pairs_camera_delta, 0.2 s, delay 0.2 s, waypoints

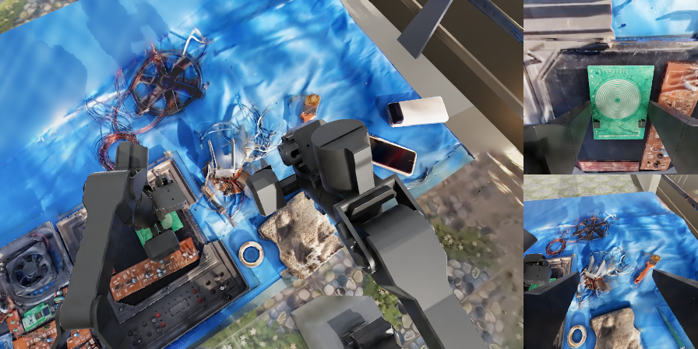R 45 -36 541, -37 -43 83, 89 -44 16, 86. L -234 110 752, 0 36 93, 51 80 -30, 60. Camera 777, 0 -34 -94

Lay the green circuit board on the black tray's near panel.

R: position x=+0 y=+0 z=+0 rotation rx=+0.1 ry=+0.0 rz=+0.1 | L: position x=+0 y=-5 z=-12 rotation rx=+0.0 ry=+0.5 rz=+0.6 grip=-17
